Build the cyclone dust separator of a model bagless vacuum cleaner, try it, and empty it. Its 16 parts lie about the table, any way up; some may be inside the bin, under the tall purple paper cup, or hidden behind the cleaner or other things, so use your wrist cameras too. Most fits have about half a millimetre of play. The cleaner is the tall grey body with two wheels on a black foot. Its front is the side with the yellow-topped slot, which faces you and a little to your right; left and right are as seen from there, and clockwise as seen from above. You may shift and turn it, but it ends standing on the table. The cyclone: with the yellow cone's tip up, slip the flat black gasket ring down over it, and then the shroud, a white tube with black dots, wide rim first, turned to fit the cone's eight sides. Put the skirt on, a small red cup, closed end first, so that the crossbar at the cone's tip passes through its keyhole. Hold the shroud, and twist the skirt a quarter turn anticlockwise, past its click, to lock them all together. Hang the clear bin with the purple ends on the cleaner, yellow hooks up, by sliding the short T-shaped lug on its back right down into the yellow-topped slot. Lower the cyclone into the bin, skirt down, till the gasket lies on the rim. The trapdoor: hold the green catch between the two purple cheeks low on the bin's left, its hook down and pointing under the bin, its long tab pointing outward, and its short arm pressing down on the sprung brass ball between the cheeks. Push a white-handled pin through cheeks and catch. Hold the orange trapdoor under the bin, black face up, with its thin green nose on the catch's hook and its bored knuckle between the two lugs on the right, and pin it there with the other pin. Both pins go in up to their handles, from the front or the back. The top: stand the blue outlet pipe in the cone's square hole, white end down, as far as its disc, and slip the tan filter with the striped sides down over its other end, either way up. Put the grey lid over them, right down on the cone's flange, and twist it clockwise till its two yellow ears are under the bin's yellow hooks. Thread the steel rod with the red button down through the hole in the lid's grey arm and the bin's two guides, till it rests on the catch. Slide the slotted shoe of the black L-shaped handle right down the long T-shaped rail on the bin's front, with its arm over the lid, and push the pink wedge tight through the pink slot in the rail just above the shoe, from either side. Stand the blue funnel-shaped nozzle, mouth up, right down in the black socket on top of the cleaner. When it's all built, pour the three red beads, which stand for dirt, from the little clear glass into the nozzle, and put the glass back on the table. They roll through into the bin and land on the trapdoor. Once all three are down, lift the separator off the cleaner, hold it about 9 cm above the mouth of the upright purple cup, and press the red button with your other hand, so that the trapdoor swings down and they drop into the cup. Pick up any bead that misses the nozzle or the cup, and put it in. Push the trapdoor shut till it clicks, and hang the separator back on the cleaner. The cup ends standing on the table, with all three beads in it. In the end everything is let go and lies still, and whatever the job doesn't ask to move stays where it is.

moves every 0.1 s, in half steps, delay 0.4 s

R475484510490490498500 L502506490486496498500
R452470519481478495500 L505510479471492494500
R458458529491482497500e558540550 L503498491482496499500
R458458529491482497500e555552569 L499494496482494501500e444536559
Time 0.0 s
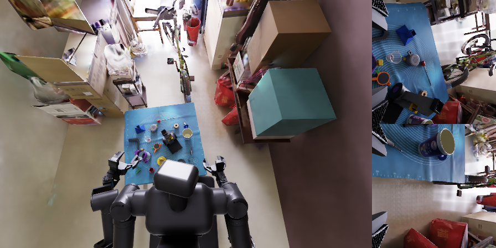C569 R546797302483561578598503519082e566723175 L409760301519558579597501475082e421724173

R451464523481476493500 L503506481471490496500e416542589
R460458530491482497500 L499494492482496499500
R458456532493482497500 L496498488479496497500e396472552
R449464522481476495500 L499504480471492494500
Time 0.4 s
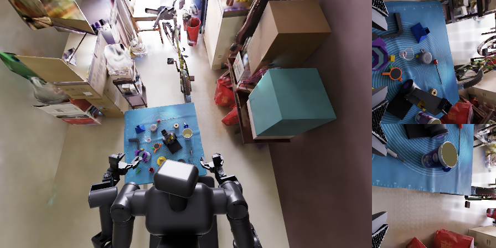C569 R539794303477570568596503529082e572730183 L410762298518570569598494480082e414729180

R457456535491482497500 L501506482473494494500e388398509
R477464538488486490500e587506691 L506510473467492493500e382366511
R468464531478480487500e605474733 L507520465461492494500
R472458530478482489500e603460719 L506516473473496496500
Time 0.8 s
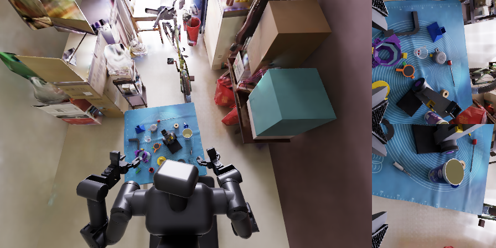C569 R529788305469579553590506543082e576743202 L411763295516579560599491486082e398729191

R467440537472476488500e609424759 L505514477475494496500
R468434543465472485500e594396779 L506512475469490495500
R487450538467478483500e571394734 L505512481475494496500
R496456541468480476500e540386714 L503512481477496495500
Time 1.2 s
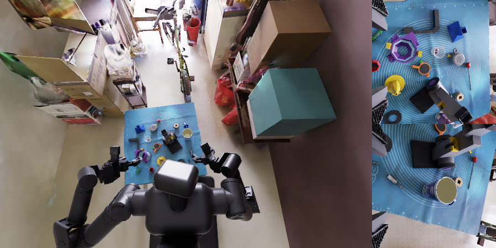C569 R520785308465581547585507552082e584747226 L412764291517589543599485494082e378708195

R490464542475482479500e508398673 L503510481475494496500
R479474537486484486500 L504508483477494497500
R485488518493490493500 L501506490486496498500
R484490513493492497500 L499502496
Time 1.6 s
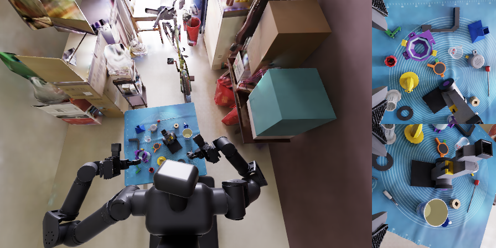C569 R510776311460587528575514564082e595738257 L413766287518594528598481502082e371699202

R483488509491490497500e495452547
R482486513493492497500e497446547
R492490515497494496500
R489494508496494499500
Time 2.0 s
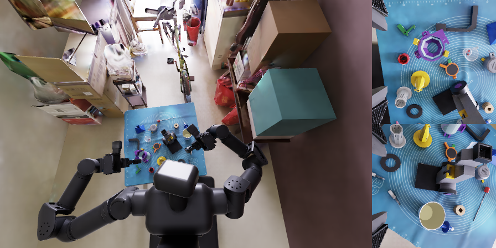C569 R507771316465592514570516570082e594724280 L413767285519597516598479508082e367694208

R490494503496496499500
R491494505498496498500e497470521
R493494505498496498500e497468521
R495492509498496498500
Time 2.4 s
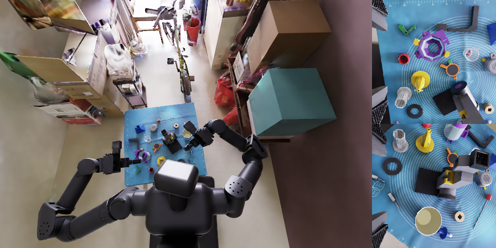C569 R504769318465593508566518573082e592717288 L413767284519597516597479508082e367694208

R493494505
R494496503
Re499486508
Re501488506
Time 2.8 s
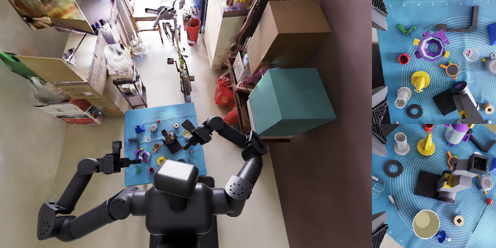C569 R502768319466594505564520574082e590713292 L413767285519597516598479508082e367694208

hold
hold
hold
L514502500493500509500
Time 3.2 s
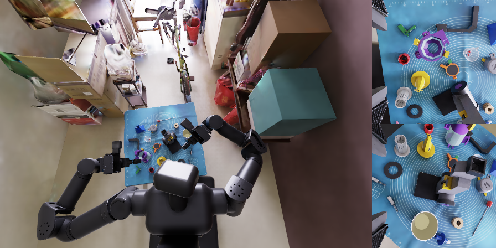C569 R501768319466594504563521574082e589711293 L413767285519597516598479508082e367694209

L526502500488500516500
L535502493486502514500
L521502493491502507500
L518502495493502507500
L516502498493500509500
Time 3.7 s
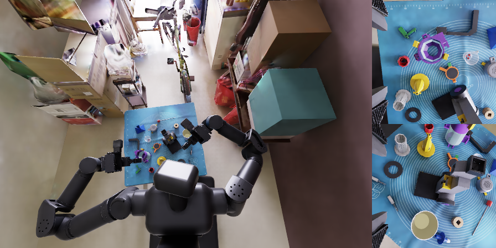C569 R501767319466594504563520575082e590711293 L414767285514598513598484510082e366693212

L519500495493502507500
L516502496493500505500
L514502496495500505500
L514502496495502505500
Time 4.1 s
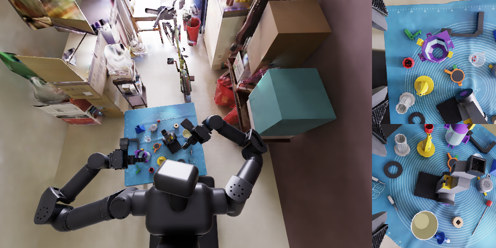C569 R501767319466594504563520575082e590711293 L418767285507600507599493511082e363690221

L514500496495502505500
L512500496495500505500
L508502497
L504502497
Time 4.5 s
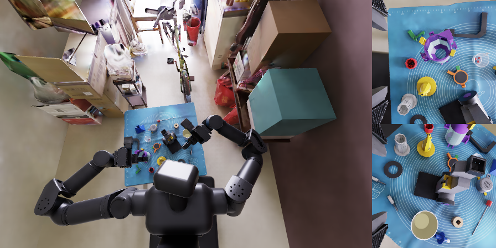C569 R501767319466594504563520575082e590711293 L421767285502600503599498511082e362688228

hold
hold
hold
R498502502496506501500e500500500
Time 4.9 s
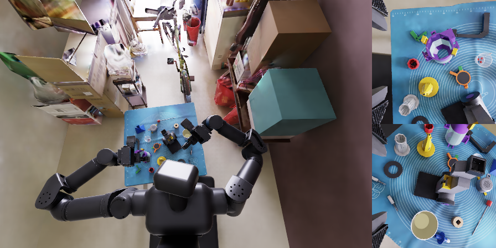C569 R501767319466594504563520575082e590711293 L422767285499600500599500511082e362687232

R496508511490520503500e505508493
R498516525483540509500e513516482
R506528538477558511500e522524468
R517538548473568510500e527528462
R532546552471574506500e524528460
R548552551470572504500e524524460
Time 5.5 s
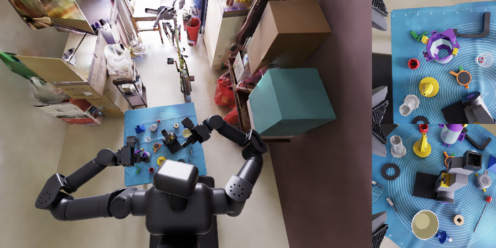C569 R500768321464593504570525567082e591712292 L423768285500600500599500511082e362687233

R555554542474564502500e523518464
R551548533480552499500e518514471
R533530517488530500500e510510482
R515512504494512501500e503504491
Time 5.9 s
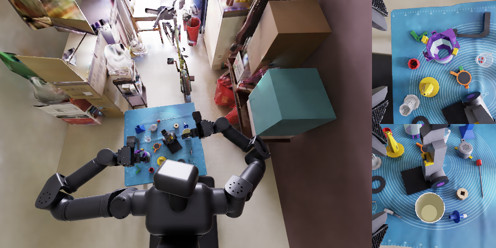C569 R504775331460592505590538520082e595716285 L423768285500600500599500511082e362687233

R504504499
hold
hold
hold
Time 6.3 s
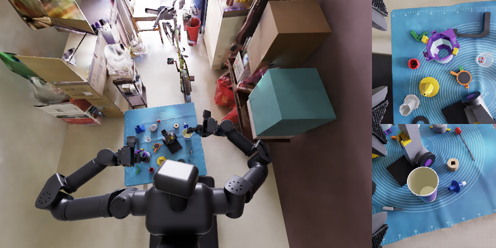C569 R513783337462592507592538487082e599719280 L423768284500600500599500511082e362687233

L496524517504504497476
L491546536505506495476
L487546532501504496479
L487548534501504496460
L486554541503506495467
